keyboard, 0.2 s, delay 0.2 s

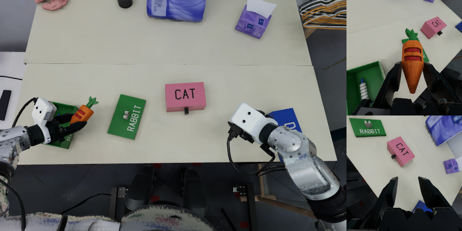R 188 490 137, -32 77 55, 55 -32 77, 43. L -267 560 142, 60 62 50, 77 -28 -57, 40. Camera 691, 3 96 27, 100 -3 0

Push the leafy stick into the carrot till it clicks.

L> a23 f10 s4 k3 q5 j2 x40
